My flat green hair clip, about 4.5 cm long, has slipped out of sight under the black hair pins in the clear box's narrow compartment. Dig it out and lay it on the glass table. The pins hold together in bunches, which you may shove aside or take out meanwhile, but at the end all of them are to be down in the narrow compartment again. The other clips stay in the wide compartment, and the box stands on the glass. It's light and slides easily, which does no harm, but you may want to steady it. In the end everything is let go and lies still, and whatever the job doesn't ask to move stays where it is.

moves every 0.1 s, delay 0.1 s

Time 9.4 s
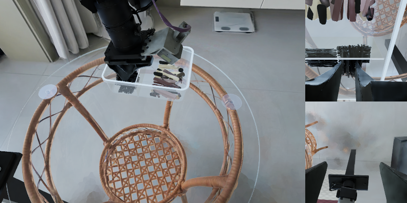C556 R611531335504588548600500492087 L481600337521598493478498403020

L496500498501498499514
L496499498501498500510
L496499498500498500508
L495499495
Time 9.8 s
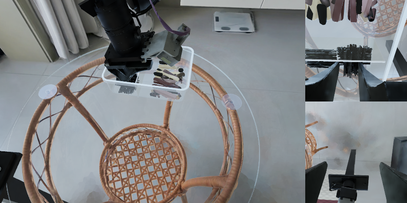C556 R611531335504588548600500492087 L481601338521598496479500402030

L495499495
L496499495
L499485497500495498500
L503470500501492495500
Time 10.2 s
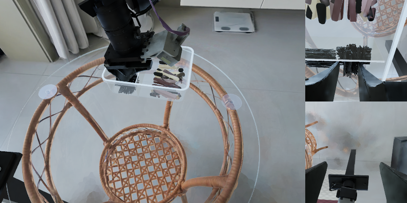C556 R611531335504588548600500492087 L481601338521598496480500402030

L504467502501485495500
L507465506502479493500
L509464510503475493500
L509464512504473493500
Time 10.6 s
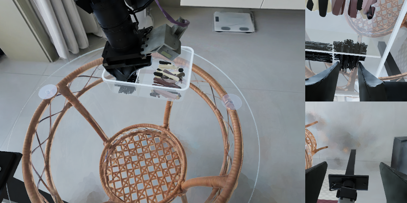C556 R611531335504588548600500492087 L480599336521598496493497400030

L509469515504472494500
L507474517504471495500
L508477521504471495495
L508479525504470495495
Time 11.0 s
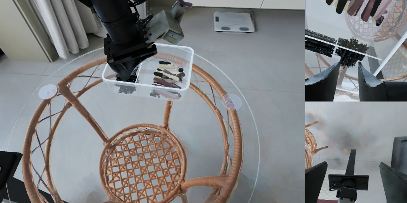C556 R611531335504588548600500492087 L481596337522597501519497402029

L508480526504470495494
L507484526504470496500
L506488524504470496500
L506490524504470497500
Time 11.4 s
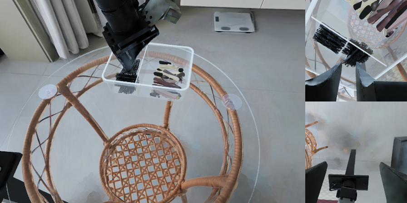C556 R611531335504588548600500492087 L483593342523597508542498409023

L506492525504469497500
L507493526504469497500
L506495525504469497500
L505497525504470497500
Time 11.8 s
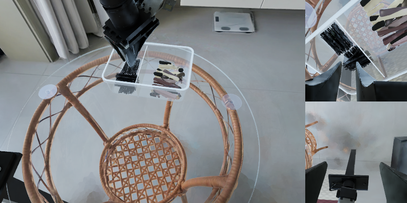C556 R611531335504588548600500492087 L483593346521597515568497426022

L502502520504471498500
L500505517504473499500
L498505513503477500500
L498508510503477500500
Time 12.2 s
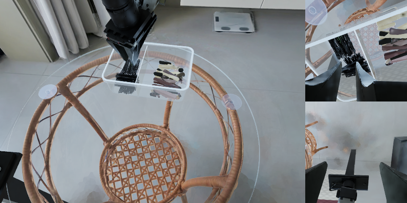C556 R611531335504588548600500492087 L484595348517596521584497446022

L499509508503477500500
L498509507503481501500
L497509507503484501500
L497509508503485501500
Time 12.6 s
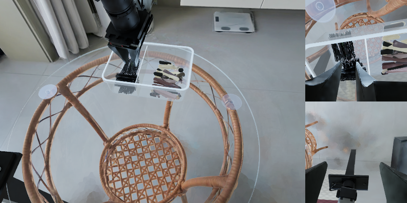C556 R611531335504588548600500492087 L483597350513596524593497463022

L496509508503486501500
L496510508503486501500
L497507507502490502500
L497504507502493502500
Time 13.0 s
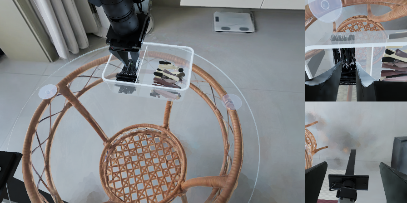C556 R611531335504588548600500492087 L483600350510596526597497475022

L498502507503496501500
L498499507503497501500
L498499507503498501500
L498499507503498501500
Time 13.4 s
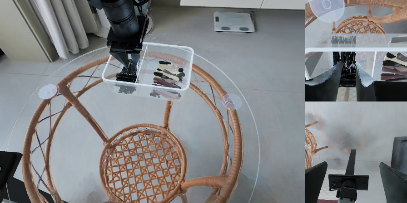C556 R611531335504588548600500492087 L483601350509596526598497478022

L499499506
L499499505
L500499504
L501499503
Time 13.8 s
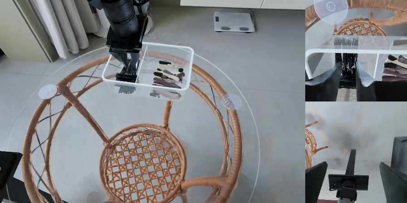C556 R611531335504588548600500492087 L482601351507596528598499479022

L501499502
L501499502
L501499502
L501499501
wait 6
L502499500
hold
hold
hold
L499501499499501501500
L497504498498501502500
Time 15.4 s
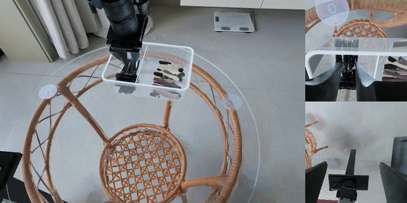C556 R611531335504588548600500492087 L482601352507596529598499480022

L496506497498501503500
L495509496497500504500
L495509496497500504500
L496507496498500503500
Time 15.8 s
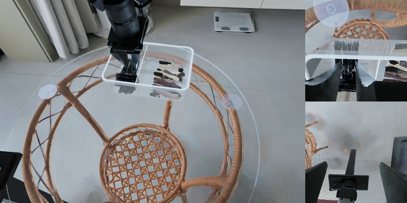C556 R611531335504588548600500492087 L482602352506596528598500480022

L495508496498501503500
L494511495497501504500
L494511495497501504500
L500500500500500500500
hold
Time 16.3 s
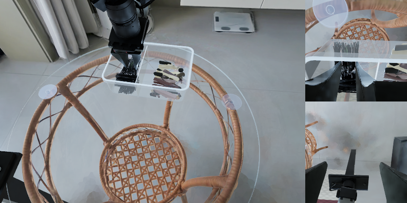C556 R611531335504588548600500492087 L482603352505596527598501480022

hold
hold
L499501499500500500478
L499501499500500500478
L498501499499500501491
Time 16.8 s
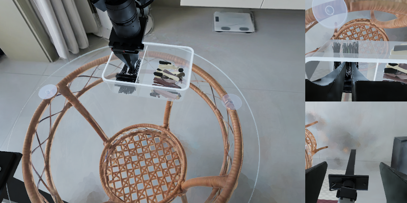C556 R611531335504588548600500492087 L483603352506596528598500480009

L498501499500500501492
L499501499500500501492
L498501499
L500490500501500498492
L502479502503500496492
L502466500503500496492
L503452498504500495492
L502456488504500495492
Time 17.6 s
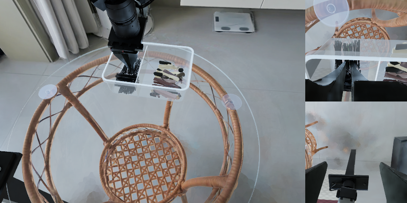C556 R611531335504588548600500492087 L481602351504596526598502480008

L501465482504500494492
L497479476503500496492
L494490476
L495497480500501500492
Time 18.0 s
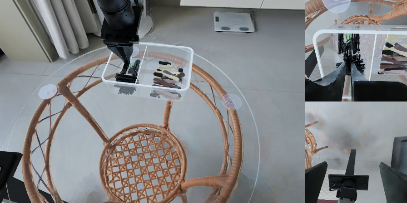C556 R611531335504588548600500492087 L481594348507596529598499481008

L496499485
L497497486501500499492
L498495487
L499493488
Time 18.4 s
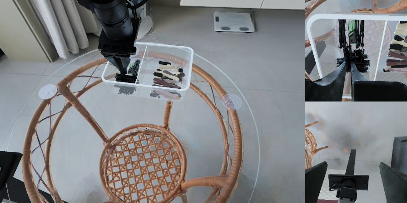C556 R611531335504588548600500492087 L479597343504596526598501481008

L499494489502501499492
L498496488
L498498488
L498498488500501499492
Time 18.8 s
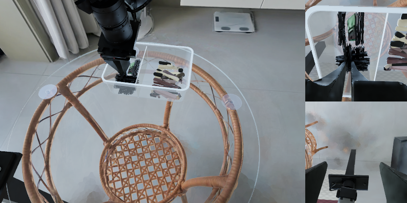C556 R611531335504588548600500492087 L479598342504596528598501481008

L498498489
L498497490
L498497490
L498497490
L498497490
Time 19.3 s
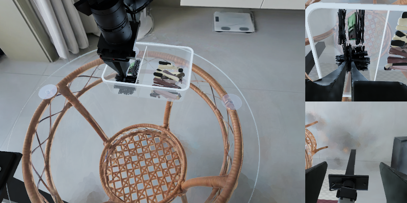C556 R611531335504588548600500492087 L479598341504596528598501481008

L499498492
L501498496
L501498498
L501498499
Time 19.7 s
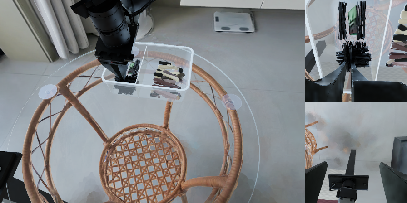C556 R611531335504588548600500492087 L478598339504596528598502480008

L501498499
L501498500
L502498500
L501498501
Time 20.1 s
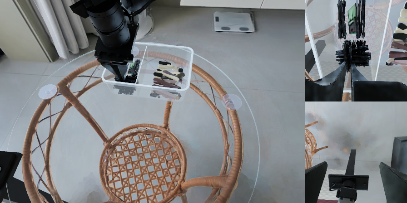C556 R611532335504588548600500492087 L478597338505596527598501480008

L501498501
L501498501
L501498501
L501498501
L501498501
L501499501
L501499501
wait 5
L500499501501500500515
L500499501501500500515
L500499501500500500513
hold
hold
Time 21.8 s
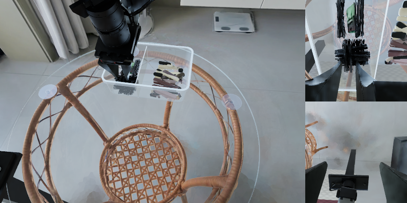C556 R611532335504588548600500492087 L478597338505596527598500480022

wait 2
L501494502501499499500
L502489502502499497500
L504481511
L505476519501499499500
L508482530
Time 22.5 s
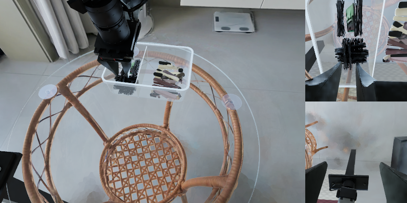C556 R611532335504588548600500492087 L479595339506596528598499480023

L506494540
L500510529498500503500
L498526521497501505488
L500529516497502504488
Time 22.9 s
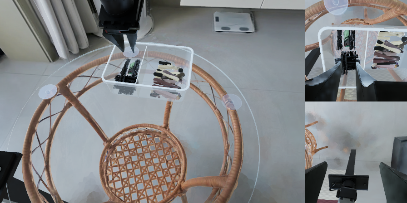C556 R611532335504588548600500492087 L482586350510594532598496482020

L502528518497502503493
L501523515497502503500
L500522508497502502489
L499523503498502502489
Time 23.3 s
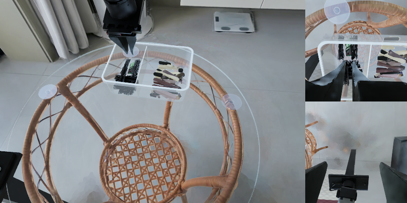C556 R611532335504588548600500492087 L483591353508595531598497482007

L497525500497502502500
L493529496496501504500
L490530494495501505500
L491530494495501505500
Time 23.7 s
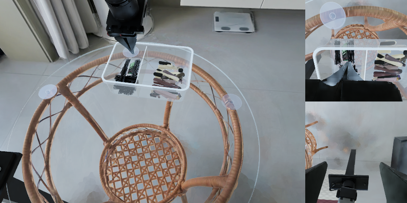C556 R611532335504588548600500492087 L484592355511594533598495481000

L491530494495502505500
L492528494496502505500
L492526494495502505500
L492524494495501505500
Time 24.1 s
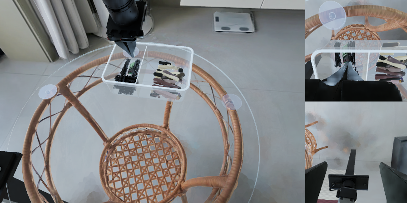C556 R611532335504588548600500492087 L484595354511594533598496481000

L493522494496501504500
L493523494496501504500
L492522494495501505500
L494518495496501504500
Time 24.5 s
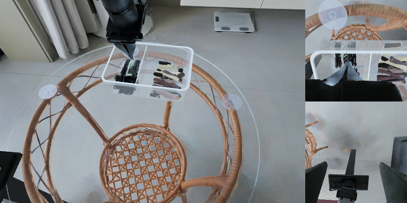C556 R611532335504588548600500492087 L483597354510594532598496480000

L496513497497501503500
L497506498
hold
hold
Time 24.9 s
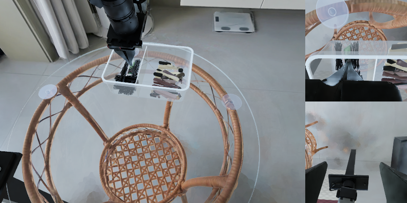C556 R611532335504588548600500492087 L482600353508595529598499479000

hold
L497503500499500501500
L496505499498500502500
L495508497498500503500
L494509497497499504500
L495508498498499503500
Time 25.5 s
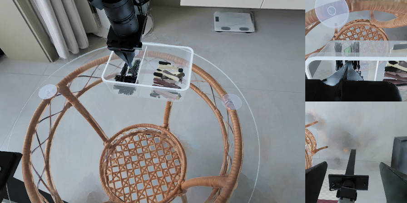C556 R611532335504588548600500492087 L482602352506596528598500479000

L498506500
L499502501
hold
hold
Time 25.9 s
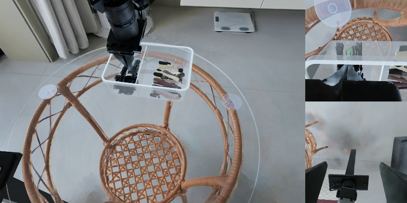C556 R611532335504588548600500492087 L481604352504596527598502479000

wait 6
L500501501500499500525
L500501501500500500525
L500500501500500500517
hold
hold
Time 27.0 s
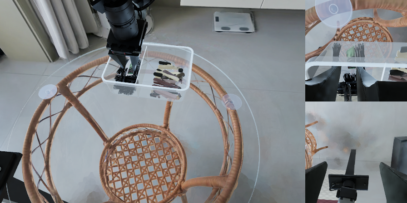C556 R611532335504588548600500492087 L481604352504596526598502479024

hold
L500502500
L500505500499500501500
L499506499
L499508499
L499509499499500502500
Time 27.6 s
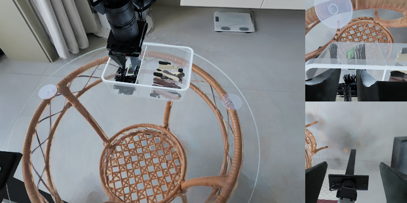C556 R611532335504588548600500492087 L481605352503597526598502479024

L498509499
L500500500500500500500
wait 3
L500500500500500500475
L500501500500500500475
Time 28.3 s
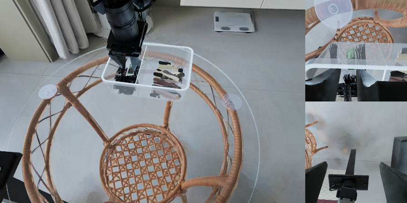C556 R611532335504588548600500492087 L481605352504597526598502479018

L499501500500500500489
L499500500500500500488
L499500500500500501488
L501490501502500498490
L504479503504500496490
L505466504504500496490
L506453505504500495490
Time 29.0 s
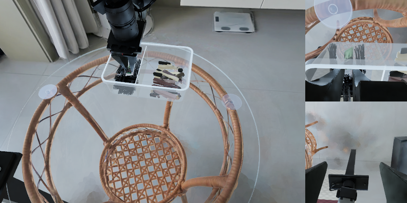C556 R611532335504588548600500492087 L481605352504597526598502480012

L506451504503500497490
L507452505503500497490
L507462505503500496490
L507471506504500495490
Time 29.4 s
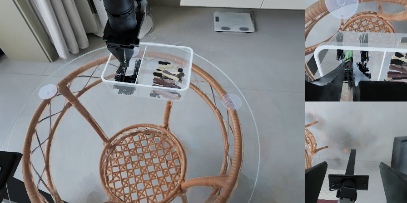C556 R611532335504588548600500492087 L479598350499597523598505480012

L507477505504500495490
L507477505504500495490
L507477505504500495490
L507477505504500495490
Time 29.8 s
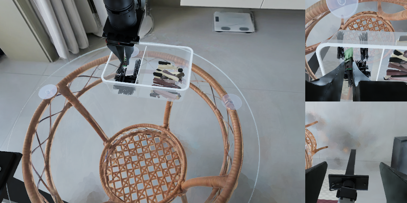C556 R611532335504588548600500492087 L479597351499597523598505480012

L506480504504500495490
L504484503503500496490
L502490502
L501497501
